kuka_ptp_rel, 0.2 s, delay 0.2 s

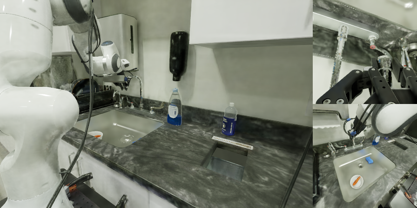R joints 34 20 -6 -109 -5 164 10, 674 355 205, 53 21 -82, -37 93 0, 29. Camera -100 -441 395, 80 54 -27, 56 -83 0

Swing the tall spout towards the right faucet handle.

PTP_REL {A1 -1.04, A2 -1.43, A3 0.30, A4 -2.19, A5 0.70, A6 0.84, A7 -1.35}
